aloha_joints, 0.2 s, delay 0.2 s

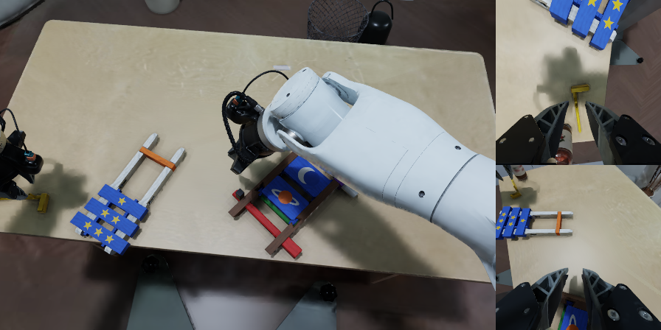R joints 0 -60 -19 -83 74 38 21, 489 8 123, 16 47 -87, 93 -36 -2, 21. L joints -22 -25 54 -88 -19 17 -62, 359 422 67, -10 6 -99, -99 -7 10, 26. Camera 181 -62 745, 41 7 -91, 17 -99 0
[-0.386, -0.434, 0.939, -1.531, -0.335, 0.290, -1.076, 0.33, 0.007, -1.041, -0.340, -1.449, 1.287, 0.662, 0.360, 0.27]

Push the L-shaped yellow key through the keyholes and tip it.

[-0.371, -0.348, 0.905, -1.481, -0.318, 0.257, -1.081, 0.33, 0.007, -1.041, -0.340, -1.449, 1.287, 0.662, 0.360, 0.28]
